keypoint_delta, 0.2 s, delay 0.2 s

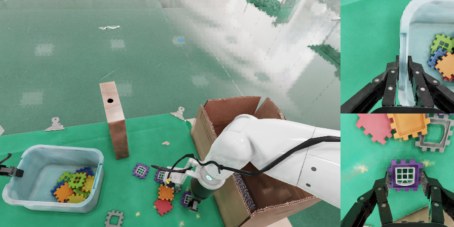R 138 715 218, -5 100 4, 27 -3 96, 50. L -408 637 255, 7 95 31, 100 -7 -3, 13. Camera 745, 8 77 64, 100 -10 0

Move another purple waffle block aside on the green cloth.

R505513500504501510498501489 L500500500490501500510499500
